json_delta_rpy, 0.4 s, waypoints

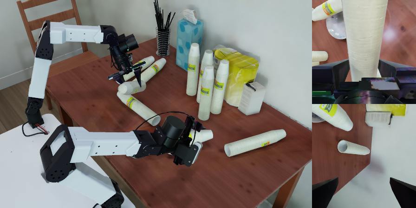R 346 -351 210, 90 -1 -44, 44 4 90, 80. L 365 48 185, 8 -53 -84, -75 53 -40, 50. Camera -237 -854 988, 48 60 -64, 78 -62 0

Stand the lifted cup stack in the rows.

{"right": {"rotation": {"roll": -0.1, "pitch": -0.1, "yaw": 0.0}}, "left": {"position": {"x": 6.1, "y": -16.7, "z": 21.7}, "rotation": {"roll": -9.3, "pitch": -1.8, "yaw": -8.5}, "grip": 0.32}}
